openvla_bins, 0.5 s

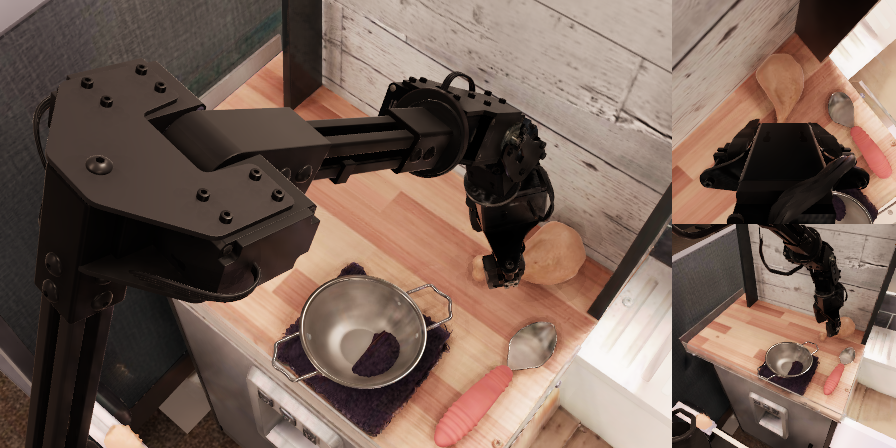R 124 17 653, 19 49 85, 14 84 -52, 43. Camera 619, 0 -52 -85

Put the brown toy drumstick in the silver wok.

129 133 143 128 128 128 211
